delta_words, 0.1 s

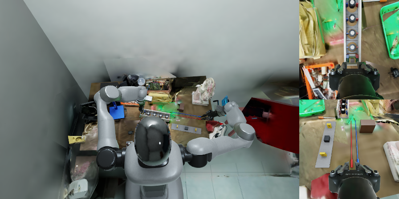R 428 1467 638, -56 82 10, 19 0 98, 20. L -93 1425 698, 1 100 0, -20 0 -98, 35. Camera 1502, -2 87 49, 100 2 0

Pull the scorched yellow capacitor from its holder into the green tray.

R right 0 tipaway 0 L right 1 down 1 near 1 tipaway 0 open 1
